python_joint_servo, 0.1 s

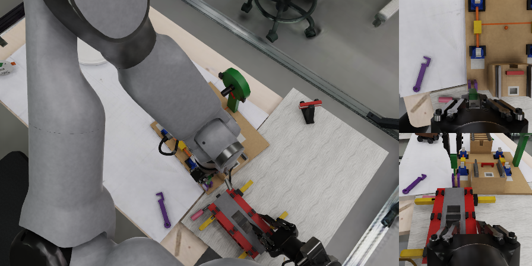R joints -72 62 14 118 -14 -27 -67, 294 13 53, 11 76 -64, 99 -15 0, 30. L joints 106 69 -48 -129 109 -23 -17, 289 172 110, -1 0 -100, 98 -21 -1, 16. Camera 91 35 1016, 29 24 -93, 64 -77 0
right.servo_j([-1.255, 1.087, 0.247, 2.068, -0.245, -0.471, -1.166])
right.gripper.move(0.030)
left.servo_j([1.845, 1.205, -0.841, -2.249, 1.907, -0.406, -0.291])
left.gripper.move(0.016)

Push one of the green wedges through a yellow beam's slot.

right.gripper.move(0.019)
left.servo_j([1.769, 1.183, -0.926, -2.348, 1.682, -0.522, -0.208])
left.gripper.move(0.000)
